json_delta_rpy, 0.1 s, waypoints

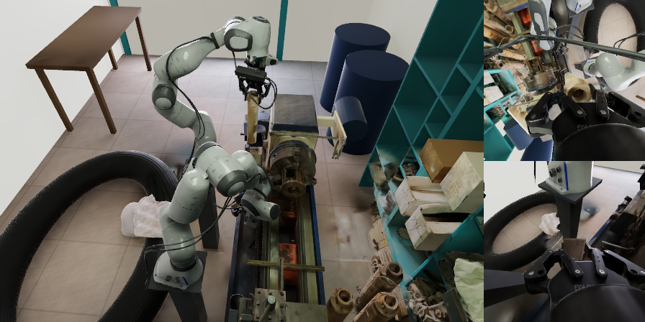R 192 59 351, -56 50 -65, 73 68 -10, 49. L 255 234 924, -6 -10 -99, -95 31 3, 61. Camera 303 -902 1706, -6 69 -72, 100 9 0

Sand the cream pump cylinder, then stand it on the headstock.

{"right": {"position": {"x": -8.9, "y": -19.4, "z": -22.9}, "rotation": {"roll": -10.0, "pitch": -4.5, "yaw": 5.1}, "grip": 0.10}, "left": {"position": {"x": 22.3, "y": 28.6, "z": 42.6}, "rotation": {"roll": -2.0, "pitch": -0.6, "yaw": 0.0}, "grip": 0.25}}
